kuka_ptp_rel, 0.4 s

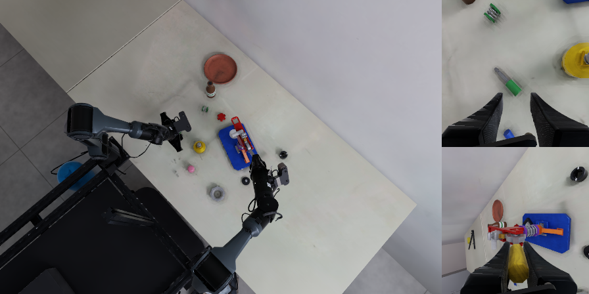R joints 3 90 -54 73 41 -20, 378 -146 207, 52 65 -55, -19 -54 -82, 18. L joints -39 94 -39 34 33 -47, 263 177 61, 38 12 -92, -30 -92 -25, 38. Camera 105 -255 1337, 18 20 -96, 73 -68 0

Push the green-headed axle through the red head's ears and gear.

R: GRIP(0.0)
L: PTP_REL {A1 -1.24, A2 0.51, A3 -0.41, A4 1.12, A5 1.47, A6 -18.19}
L: GRIP(38.7)
